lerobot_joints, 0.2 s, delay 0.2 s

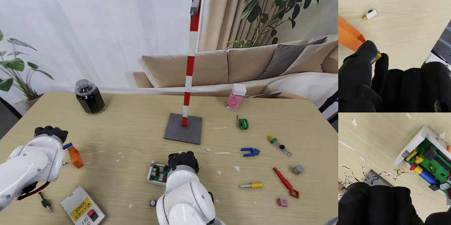R joints -98 -88 54 -109 -121 9 56, 368 -59 73, 0 10 -99, -98 21 2, 86, tips -28 -86 212, -11 -205 208, -4 -128 129, 4 -129 100, 23 -132 101. L joints 76 -34 -51 -102 74 41 -48, 455 406 103, 2 8 -100, 79 61 7, 11, tips -6 152 189, 1 159 179, -21 139 96, -6 135 87, 10 128 81. Camera 161 -12 621, 68 1 -74, 0 -100 -1
{"right_j1.pos": -97.9, "right_j2.pos": -88.1, "right_j3.pos": 54.3, "right_j4.pos": -108.7, "right_j5.pos": -121.3, "right_j6.pos": 8.8, "right_j7.pos": 56.4, "right_grip.pos": 88, "right_thumb_x.pos": -27.8, "right_thumb_y.pos": -85.7, "right_thumb_z.pos": 212.3, "right_index_x.pos": -11.4, "right_index_y.pos": -204.8, "right_index_z.pos": 208.3, "right_middle_x.pos": -4.1, "right_middle_y.pos": -128.2, "right_middle_z.pos": 128.6, "right_ring_x.pos": 4.4, "right_ring_y.pos": -128.6, "right_ring_z.pos": 100.2, "right_little_x.pos": 23.4, "right_little_y.pos": -131.8, "right_little_z.pos": 101.2, "left_j1.pos": 75.7, "left_j2.pos": -33.9, "left_j3.pos": -51.1, "left_j4.pos": -101.5, "left_j5.pos": 73.7, "left_j6.pos": 41.3, "left_j7.pos": -48.0, "left_grip.pos": 11, "left_thumb_x.pos": -6.2, "left_thumb_y.pos": 151.6, "left_thumb_z.pos": 189.2, "left_index_x.pos": 1.2, "left_index_y.pos": 159.0, "left_index_z.pos": 179.3, "left_middle_x.pos": -20.7, "left_middle_y.pos": 138.6, "left_middle_z.pos": 96.1, "left_ring_x.pos": -5.9, "left_ring_y.pos": 135.0, "left_ring_z.pos": 86.8, "left_little_x.pos": 10.4, "left_little_y.pos": 127.8, "left_little_z.pos": 80.7}

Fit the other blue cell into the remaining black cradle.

{"right_j1.pos": -100.2, "right_j2.pos": -86.4, "right_j3.pos": 56.7, "right_j4.pos": -111.9, "right_j5.pos": -117.3, "right_j6.pos": 8.7, "right_j7.pos": 54.0, "right_grip.pos": 91, "right_thumb_x.pos": -27.2, "right_thumb_y.pos": -86.3, "right_thumb_z.pos": 212.4, "right_index_x.pos": -10.8, "right_index_y.pos": -204.1, "right_index_z.pos": 208.3, "right_middle_x.pos": -4.1, "right_middle_y.pos": -128.2, "right_middle_z.pos": 128.6, "right_ring_x.pos": 4.4, "right_ring_y.pos": -128.6, "right_ring_z.pos": 100.2, "right_little_x.pos": 23.4, "right_little_y.pos": -131.8, "right_little_z.pos": 101.2, "left_j1.pos": 78.1, "left_j2.pos": -35.3, "left_j3.pos": -49.5, "left_j4.pos": -108.6, "left_j5.pos": 82.7, "left_j6.pos": 41.0, "left_j7.pos": -51.9, "left_grip.pos": 0, "left_thumb_x.pos": -6.3, "left_thumb_y.pos": 151.5, "left_thumb_z.pos": 189.2, "left_index_x.pos": 1.2, "left_index_y.pos": 159.1, "left_index_z.pos": 179.4, "left_middle_x.pos": -20.7, "left_middle_y.pos": 138.6, "left_middle_z.pos": 96.1, "left_ring_x.pos": -5.9, "left_ring_y.pos": 135.0, "left_ring_z.pos": 86.8, "left_little_x.pos": 10.4, "left_little_y.pos": 127.8, "left_little_z.pos": 80.7}
